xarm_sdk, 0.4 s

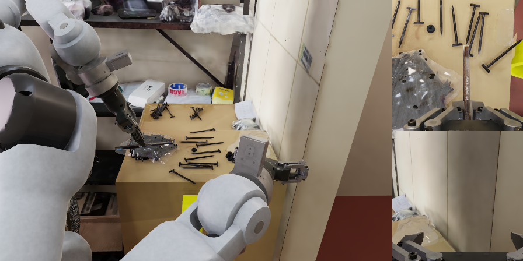R 425 -334 198, 93 28 -24, 28 -96 -1, 102. L 316 -2 126, 35 -25 -90, -59 -81 0, 8. Camera -141 -630 595, 63 60 -49, 69 -72 1
right.set_servo_cartesian([425.0, -334.4, 197.5, -177.2, -75.9, 13.7])
right.set_gripper_position(850)
left.set_servo_cartesian([316.4, -1.7, 126.3, -179.9, -25.4, -36.0])
left.set_gripper_position(69)

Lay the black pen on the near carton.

left.set_servo_cartesian([307.5, -7.1, 94.0, -180.0, -24.9, -36.1])
left.set_gripper_position(0)
